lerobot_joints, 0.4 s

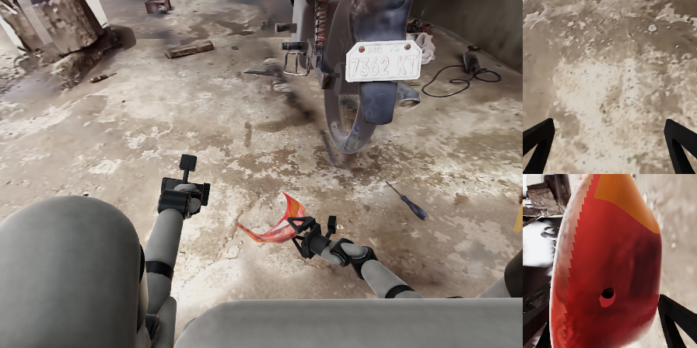R joints 3 7 -8 -57 69 30 -29, 514 -41 76, 69 66 -29, -21 -20 -96, 79. L joints 5 15 1 -96 0 39 -1, 597 289 181, 75 13 -65, -1 -98 -21, 89. Torso joints 79. Base. Camera 63 61 799, 70 0 -72, 0 -100 0
{"right_j1.pos": 3.0, "right_j2.pos": 7.1, "right_j3.pos": -7.8, "right_j4.pos": -57.3, "right_j5.pos": 69.0, "right_j6.pos": 30.4, "right_j7.pos": -29.0, "right_grip.pos": 87, "left_j1.pos": 4.9, "left_j2.pos": 14.6, "left_j3.pos": 1.0, "left_j4.pos": -96.4, "left_j5.pos": -0.2, "left_j6.pos": 39.1, "left_j7.pos": -1.0, "left_grip.pos": 99, "t1.pos": 78.6, "forward.pos": 0.0, "left.pos": 0.0, "turn_left.pos": 0.0}

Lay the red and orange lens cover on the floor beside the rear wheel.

{"right_j1.pos": 3.2, "right_j2.pos": 7.3, "right_j3.pos": -7.9, "right_j4.pos": -57.5, "right_j5.pos": 69.1, "right_j6.pos": 30.4, "right_j7.pos": -29.1, "right_grip.pos": 100, "left_j1.pos": 4.9, "left_j2.pos": 14.6, "left_j3.pos": 1.0, "left_j4.pos": -96.4, "left_j5.pos": -0.2, "left_j6.pos": 39.1, "left_j7.pos": -1.0, "left_grip.pos": 99, "t1.pos": 78.6, "forward.pos": 0.0, "left.pos": -0.1, "turn_left.pos": 0.0}
